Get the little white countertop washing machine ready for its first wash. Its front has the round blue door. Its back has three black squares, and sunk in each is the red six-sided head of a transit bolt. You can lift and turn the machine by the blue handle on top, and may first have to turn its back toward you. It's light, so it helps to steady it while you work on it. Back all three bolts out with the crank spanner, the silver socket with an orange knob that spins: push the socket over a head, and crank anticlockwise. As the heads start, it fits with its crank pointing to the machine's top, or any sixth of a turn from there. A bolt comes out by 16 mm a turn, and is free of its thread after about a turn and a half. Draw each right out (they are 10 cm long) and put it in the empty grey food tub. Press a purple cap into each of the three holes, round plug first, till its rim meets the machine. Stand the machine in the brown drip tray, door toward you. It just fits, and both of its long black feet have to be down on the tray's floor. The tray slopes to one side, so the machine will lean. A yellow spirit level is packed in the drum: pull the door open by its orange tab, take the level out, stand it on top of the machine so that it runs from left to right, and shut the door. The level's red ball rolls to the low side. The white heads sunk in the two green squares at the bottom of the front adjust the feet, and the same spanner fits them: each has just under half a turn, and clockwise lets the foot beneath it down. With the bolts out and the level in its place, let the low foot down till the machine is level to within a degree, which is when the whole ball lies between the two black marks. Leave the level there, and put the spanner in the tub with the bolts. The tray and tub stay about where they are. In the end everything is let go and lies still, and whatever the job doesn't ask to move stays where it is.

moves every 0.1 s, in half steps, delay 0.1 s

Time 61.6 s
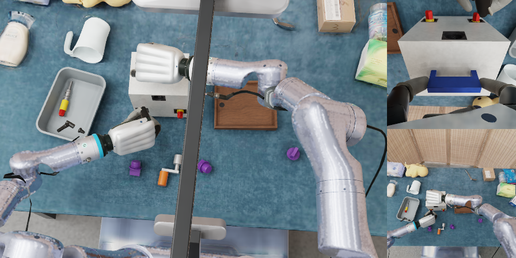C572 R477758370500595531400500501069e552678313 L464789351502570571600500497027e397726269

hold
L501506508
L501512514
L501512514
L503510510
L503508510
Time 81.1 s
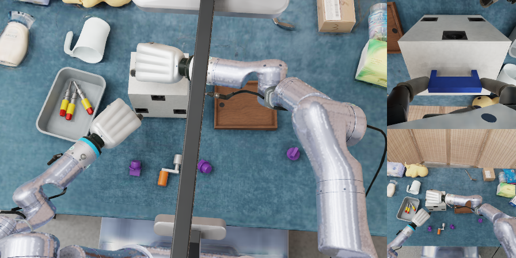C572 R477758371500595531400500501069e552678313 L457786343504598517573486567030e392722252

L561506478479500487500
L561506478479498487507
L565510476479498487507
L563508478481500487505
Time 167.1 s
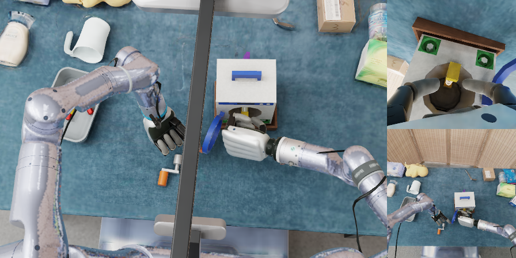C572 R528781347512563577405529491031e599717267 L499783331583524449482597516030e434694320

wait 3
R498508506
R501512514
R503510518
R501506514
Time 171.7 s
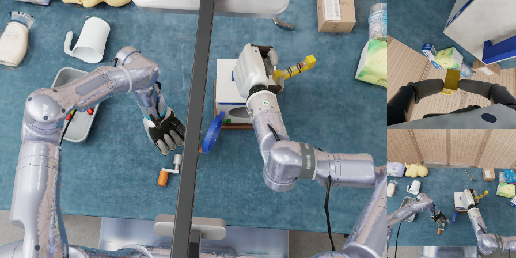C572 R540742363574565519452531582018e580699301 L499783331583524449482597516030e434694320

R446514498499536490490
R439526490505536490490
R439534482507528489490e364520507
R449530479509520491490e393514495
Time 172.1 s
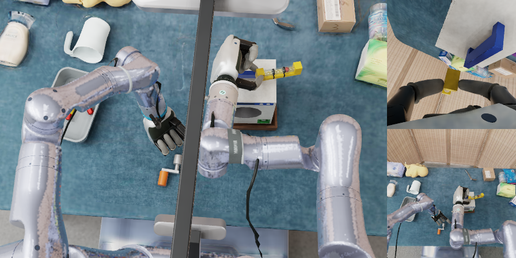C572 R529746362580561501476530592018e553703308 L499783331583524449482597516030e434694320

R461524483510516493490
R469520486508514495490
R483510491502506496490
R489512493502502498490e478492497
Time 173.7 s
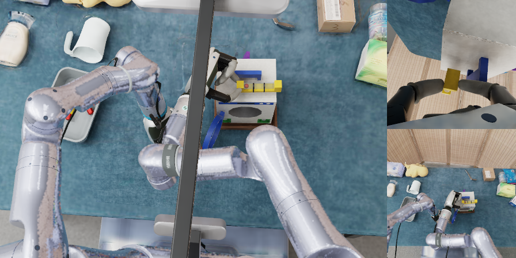C572 R522752359583556496491520597018e531703305 L499783331583524449482597516030e434694320

R489524493492498505490
R489524493492498505490
R489524493492496505490
R489524493492496503490
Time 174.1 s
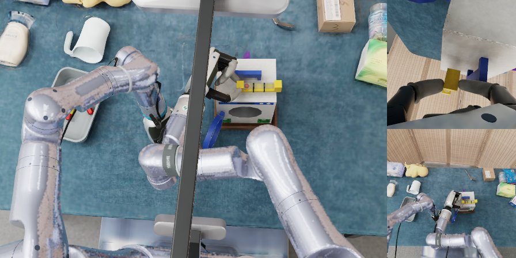C572 R522752359583556496491520597018e531703305 L499783331583524449482597517030e434694320

R489524493492498503490
R489524493492498505490
R489524493492496505490
R489524493492496505490
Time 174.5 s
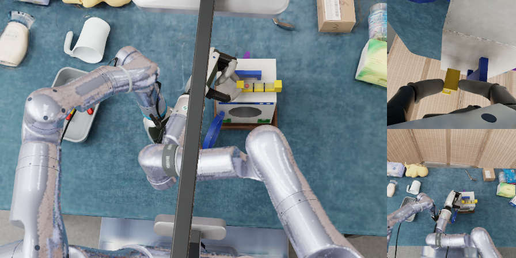C572 R522752359583556496491520598018e531703305 L499783331583524449482597517030e434694320

R489524493492496505490
R489524493492498505490
R489524493492498505490
R489524493492498505490
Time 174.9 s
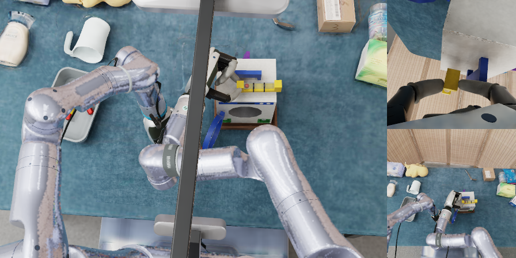C572 R522752359583556496491520598018e531703305 L499783331583524449482597517030e434694320

R489524493492496503490
R489524493492496503490
R487528493494498504490
R487534493494502504490
R486538495496502504490
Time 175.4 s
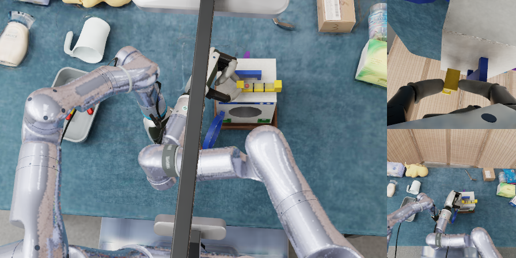C572 R522752359583556495493519598018e530703304 L499783331583524449482597517030e434694320

R486542495494502504490
R486542495492500505524e486498495
R488542495490496507524e492496499
R488540495488494507514
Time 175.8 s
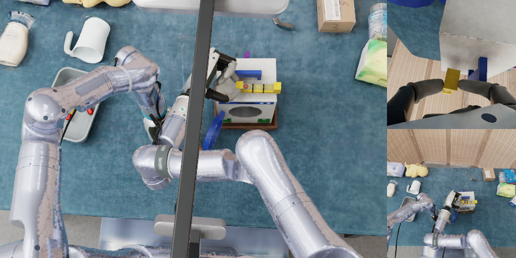C572 R521753359583555495495516599021e527703303 L499783331583524449482597517030e434694320

R488540495488496507512
R488540495490498507512
R486540495490498505511
R488540495488496505511
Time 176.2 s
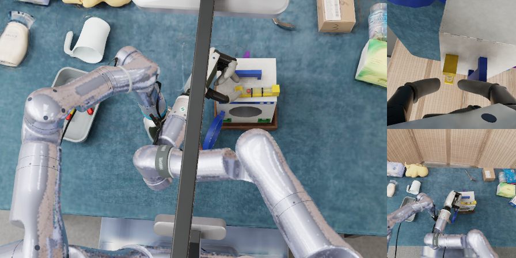C572 R521753359583555495496516599022e527702303 L499783331583524449482597517030e434694320

R488540495488496507512
R488540495488496507511
R488540495488496507511
R488540495488496507512
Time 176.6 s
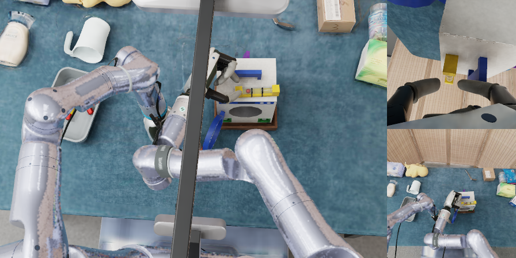C572 R521753359583555495495516599022e527702303 L499783331583524449482597517030e434694320

R488540495488496507511
R488540495490496507511
R488542495490496505511
R488540495488496505511
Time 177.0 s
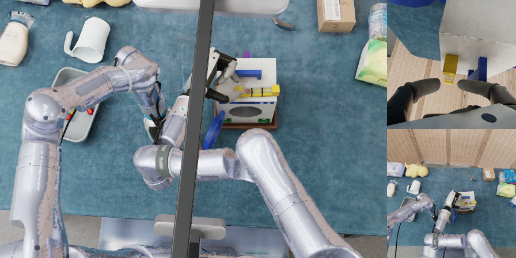C572 R521753360583555495495516599022e527702303 L499783331583524449482597517030e434694320

R488540495488496505511
R486540495488498507511
R486540495490498507511
R488542495490496505511
R500500500500500500511
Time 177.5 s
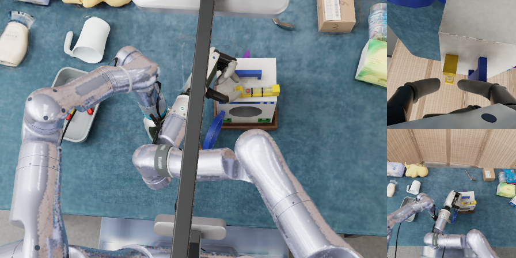C572 R521753360583555495496516599022e527702303 L499783331583524449482597517030e434694320

R500500500500500500511
R498504500498500500511
R498504500498500500511
R500504500500500500510
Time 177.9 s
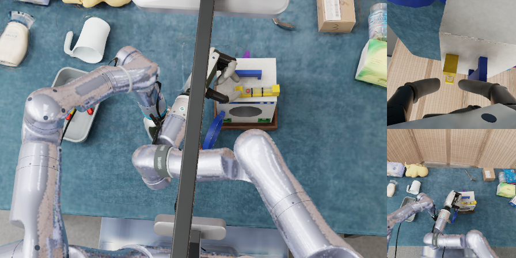C572 R521752360583555494496516599023e526702303 L499783331583524449482597517030e434694320

R500504500500500502510
R500504500498500502510
R500504500498500500509
R500506500498500500509
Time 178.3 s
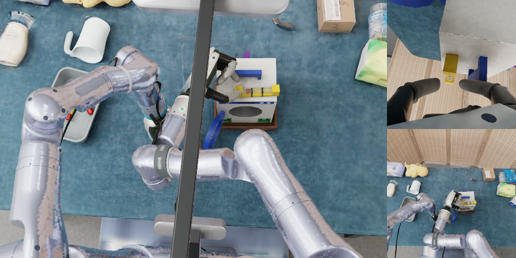C572 R521752359583555494496516599025e526702303 L499783331583524449482597517030e434694320

R500506500498500500508
R498506498498498500508
R498506498498500500508
R498506498498500502508
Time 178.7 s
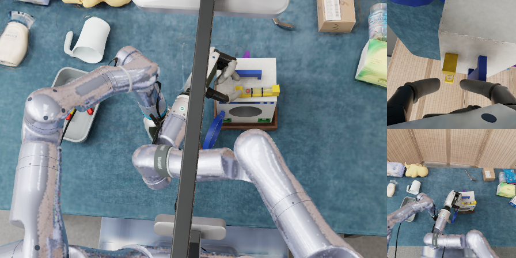C572 R521752360583555495496516599026e526702303 L499783331583524449482597517030e434694320

R498506498498500502507
R498506498498500502507
R496486498
R494464498
R511460509498494500496
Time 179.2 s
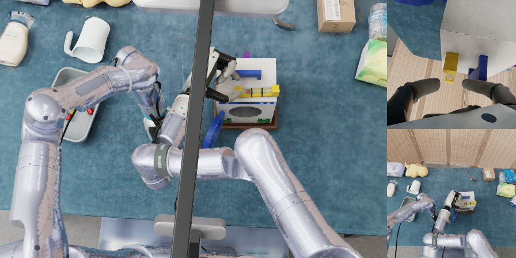C572 R521749359583556494495517598030e529700305 L499783331583524449482597517030e434694320

R529468516496490500500
R554484522494484500500 L506500498500494500490
R568492526494480502500e602464531 L510500493498490500490
R574496525494478500500e610460523 L508500495500490500490
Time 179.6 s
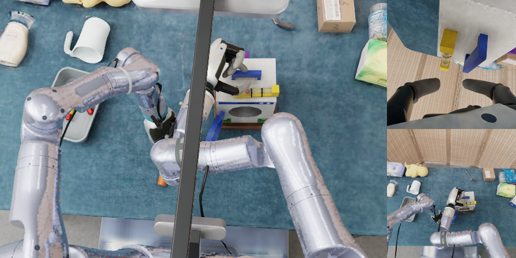C572 R529746363582557502483521596030e543695309 L500783330585524452481597515030e433693320

R577494515496474498500 L516498493500480500490
R577494507500472502500 L521498489500472500490
R564494502502478500500 L515498491502478500490
R562494494502476500500 L518498493500478500490
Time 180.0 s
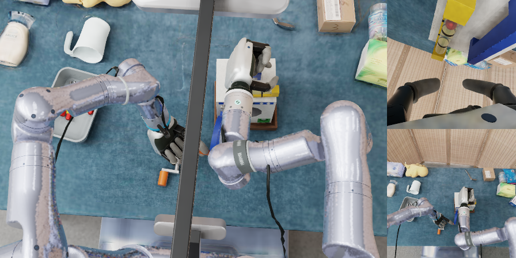C572 R543746365580557516466522592030e565688310 L504783328591524467478597510030e430691320

R565496484504470502500 L524498494500472500490
R559496486504478500500 L520498495500480500490
R555494482504478498500 L518498497500480500490
R559492476504470500500 L526496496500472500490
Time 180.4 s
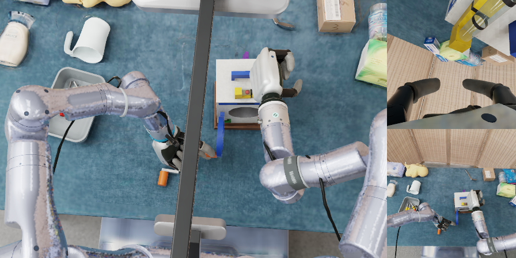C572 R553745362575558532449519584030e584682303 L508783326596524484477597504030e429690321

R559494478504476498500 L520498499502478500490
R561492478504476496500 L520498501500480500490e502502500
R563490476504470498500 L528496500500472500490e508502501
R561492478504478494500 L524498500500478498490
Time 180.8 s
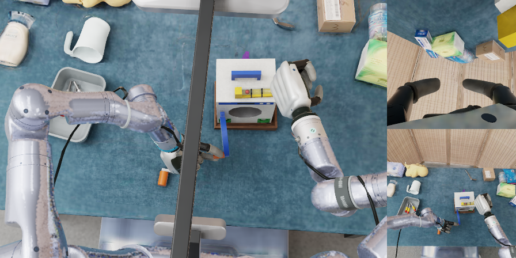C572 R565745357566559547433516573030e599673290 L513782325597525504476597498030e431688321

R561492482504474494500 L526498500500480498490
R563492482504466498500 L534496502498468498490
R559494486503476490500 L524496500500480500490
R524496494503490492500 L524496502500480500490
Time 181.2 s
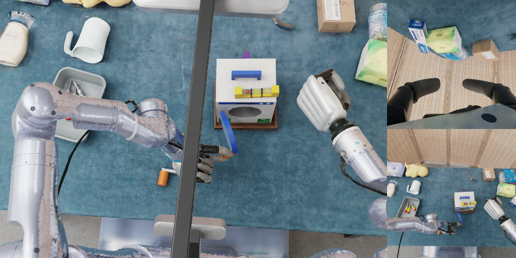C572 R577744353558557559422517560030e606665278 L517782325595525520476597494030e435688321

R500496500 L534496506498468500490
L539496507498466498490
L537496510500466498490
L537496512500464500490
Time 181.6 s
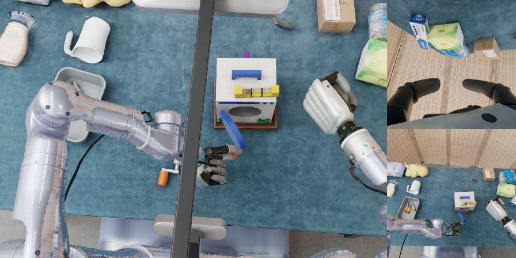C572 R577744353557556560421517560030e607664276 L524781327586525544479597486030e442687321

L535498514498466500490
L535498518498466500490e542516491
L533498518498464500490
L529498520498464500490
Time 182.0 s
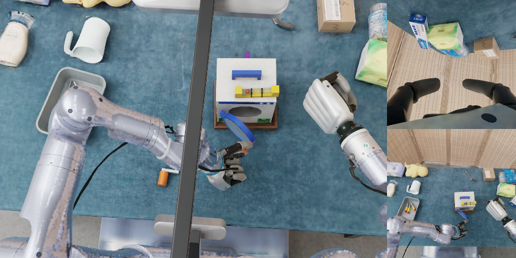C572 R577743353557556560421517560030e607664276 L531781331571526565484596479030e452689320

L530498522498464500490
L528498526498462500490
L526498526496462500490
L522498527496462500490
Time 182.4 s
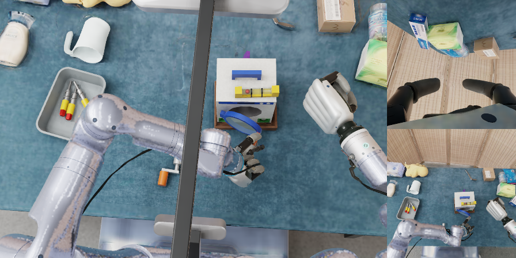C572 R577743353557556560421517560030e607664276 L536781336551527582490596474030e462691317

L518500525496464500490
L513500515498478500490
L509500513498482500490
L509500513496480500490
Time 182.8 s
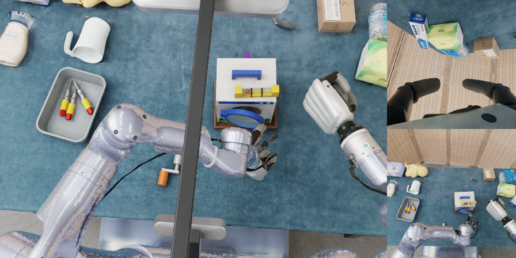C572 R577743353557556560421517560030e607664276 L539780341535528589495596472030e469692313

L507500512496480498490
L507502510498482498490
L506502506498488500490
L504502504496488500490
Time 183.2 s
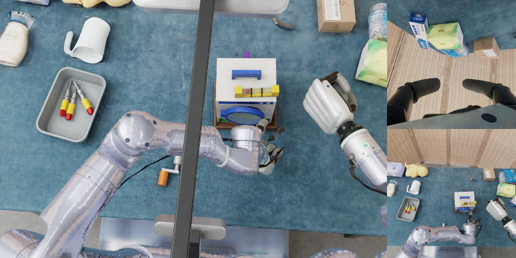C572 R577743353557556560421517560030e607664276 L540780344525528593498596471030e473692311

L504502506496486498490
L504502506496486498490
L504502500496490498521
L502502496498496498521
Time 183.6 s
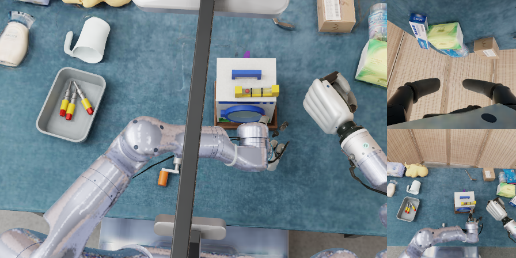C572 R577743353557556560421517560030e607664276 L540780345518529594500596470030e476693309

L502502496498498498516
L508498495498500498505
L510496495
L512496495
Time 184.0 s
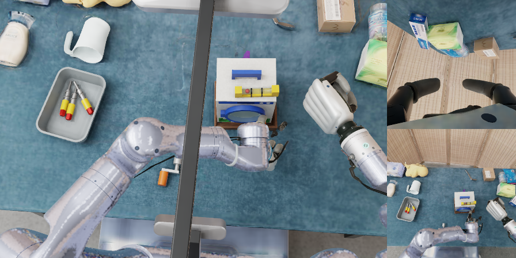C572 R577743353557556560421517560030e607664276 L539781345517530594499595470038e476693309

L510498497
L506498500
hold
hold
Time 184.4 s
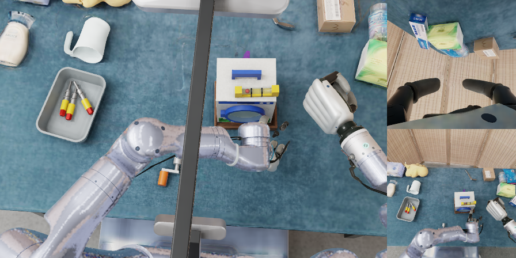C572 R577743353557556560421517560030e607664276 L540781345517530594500595469038e476692309

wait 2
L492492474500498498500
L484484447498498496500
L467492454493496484500
L450500473488486475500
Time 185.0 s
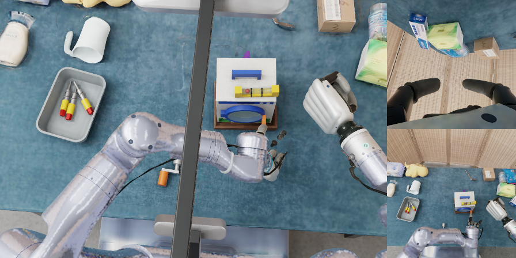C572 R577743353557556560421517560030e607664276 L537779336515533593507594466038e470691312

L441508484486484473500
L447508482486486471500
L447512484486484471500
L449514483486484471500
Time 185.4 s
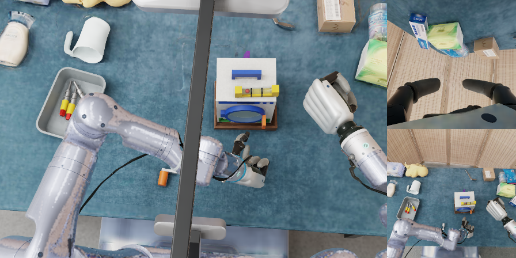C572 R577743353557556560421517560030e607664276 L526781332510540591531585459038e450694319

L449516481486484473500
L449516481484482473500
L449516481484482471500
L447516482484482471500e386558449
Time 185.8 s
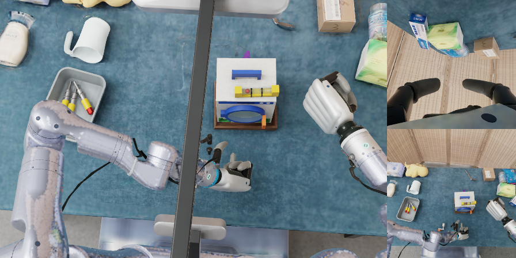C572 R577743353557556560421517560030e607664276 L516784328509548587553572455038e428704315

L445516480484480471500
L442516478482480471500
L442516478484482473500
L442514478484480473500
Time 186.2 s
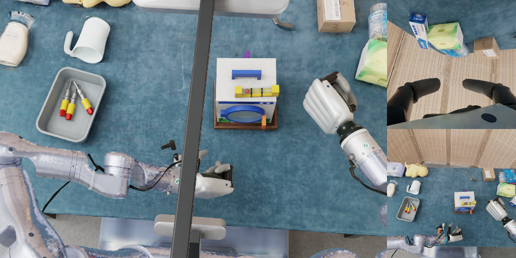C572 R577743353557556560421517560030e607664276 L505788324508556582572554456038e408711304

L442512478482480471500
L440512478482480471500
L439516480484480473500
L442516478484480473500
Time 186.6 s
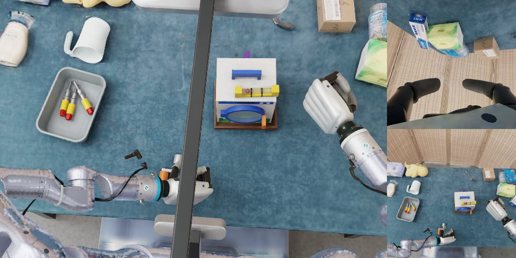C572 R577743353557556560421517560030e607664276 L494790319510564576587532462038e396711293

L445516480484480471500
L447518480484482471500
L467512486491490485500
L475510486493492486500
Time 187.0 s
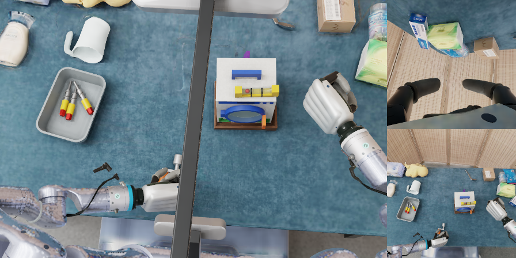C572 R577743353557556560421517560030e607664276 L484794315512570571595513470039e392712287

L477512484491490481500
L473520484491490483500
L487508489495494490500
L491508491495494492500
